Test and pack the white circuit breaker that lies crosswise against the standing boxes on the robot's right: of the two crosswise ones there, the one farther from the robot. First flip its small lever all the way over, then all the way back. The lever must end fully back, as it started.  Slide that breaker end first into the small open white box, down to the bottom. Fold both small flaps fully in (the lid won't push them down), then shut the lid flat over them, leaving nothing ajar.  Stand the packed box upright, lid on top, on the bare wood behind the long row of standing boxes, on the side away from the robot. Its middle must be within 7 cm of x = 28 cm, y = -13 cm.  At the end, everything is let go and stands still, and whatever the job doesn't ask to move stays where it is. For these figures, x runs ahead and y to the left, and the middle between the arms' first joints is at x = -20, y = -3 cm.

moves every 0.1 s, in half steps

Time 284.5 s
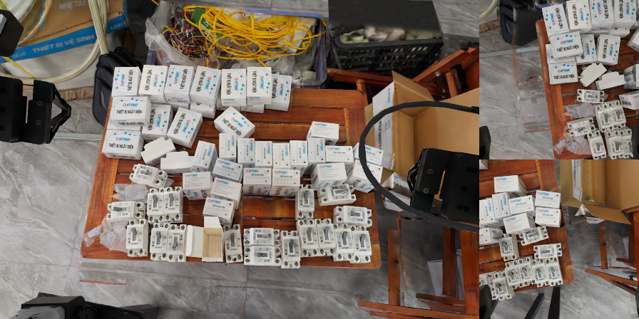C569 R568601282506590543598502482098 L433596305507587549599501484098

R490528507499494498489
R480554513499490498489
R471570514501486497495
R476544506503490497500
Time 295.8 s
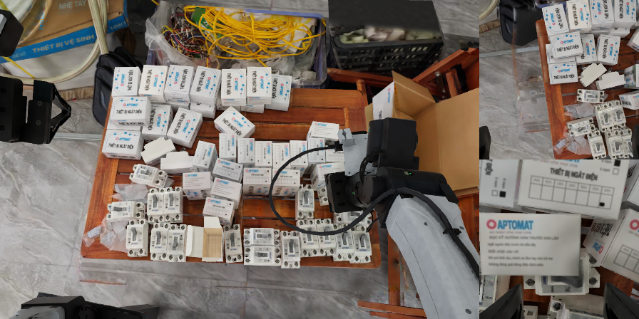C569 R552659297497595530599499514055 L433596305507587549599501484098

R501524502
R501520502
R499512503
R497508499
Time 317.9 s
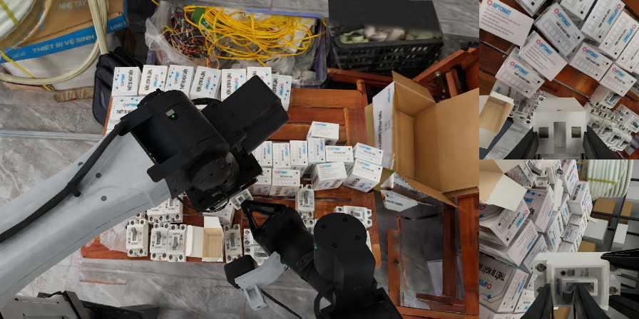C569 R503635281436545562464411526017 L497629290514598515583480551030

R504512498
R504512498
R502512499
R502512499
R502512499
R502512499
R502512499
R501512497
R501510497
R498502501500502500500
R494492502504502500500
R491486504507502501500
R490478507511502504500
R492480506511502504500
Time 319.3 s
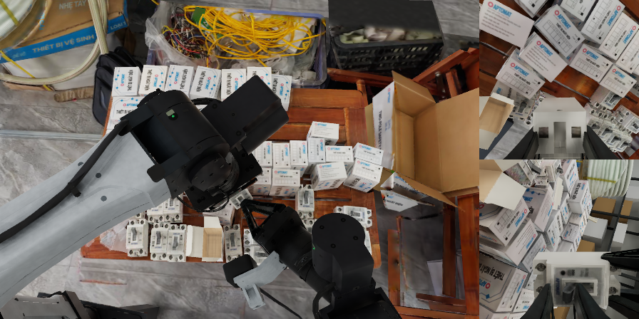C569 R503635281436544563463411526017 L497629290514598516583480551030

R489472505511502506500
R487466506511502506500
R487462506514502507500
R485458506515500509500
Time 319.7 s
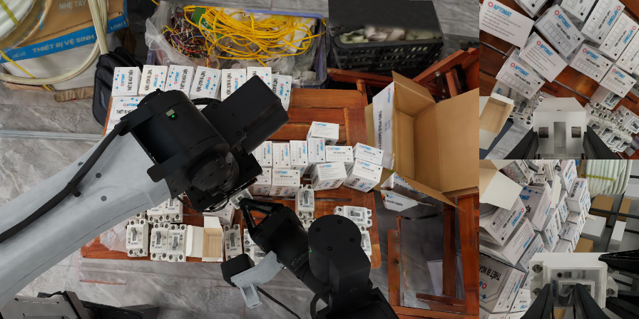C569 R502634282437543565463410524017 L497629290514598516583480551030

R485456506517500510500
R485456504516498511500
R486462504513498510500
R487466501510498509500
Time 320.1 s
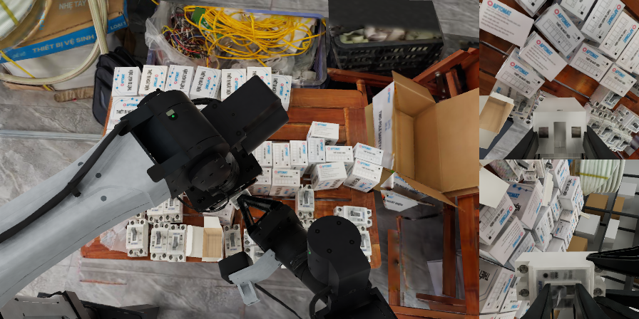C569 R502633283437540566465409522017 L497629290514598515583480551030

R489468500509498507500
R489468500509498507500
R489468500509498507500
R489468500509498507500
R489468500509498507500
R489468500509498507500
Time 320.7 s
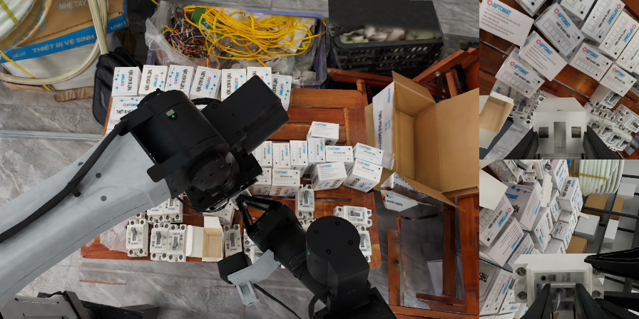C569 R501633283436540566465409521017 L497629290514598515583480551030

R492470501509500507500
R494472501509500505500
R496476502509500505500
R496478502506498504500 L498504501
